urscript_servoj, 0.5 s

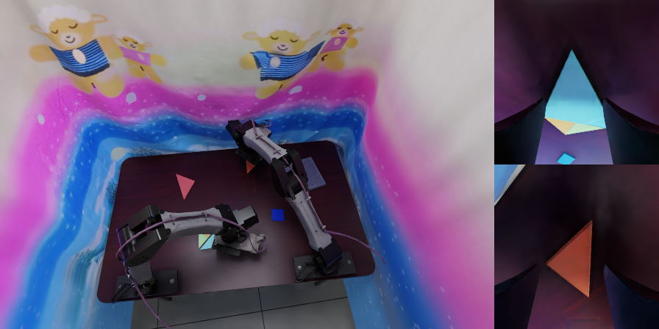R joints 28 145 130 -68 23 72, 464 -101 29, 28 -30 -91, -71 -70 1, 66. L joints -69 107 65 -48 0 42, 126 44 19, 0 0 -100, -94 35 0, 58. Camera -162 -41 1000, 53 -3 -85, -10 -100 -2
servoj([0.4915, 2.5376, 2.2774, -1.1941, 0.4043, 1.2638]) # right
rq_move(60) # right
servoj([-1.2083, 1.8627, 1.1401, -0.8458, 0.0038, 0.7264]) # left
rq_move(85) # left

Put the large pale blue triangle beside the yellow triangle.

servoj([0.4947, 2.5571, 2.2737, -1.1644, 0.4095, 1.2667]) # right
rq_move(62) # right
servoj([-1.1910, 1.8658, 1.1249, -0.8284, 0.0039, 0.7433]) # left
rq_move(98) # left
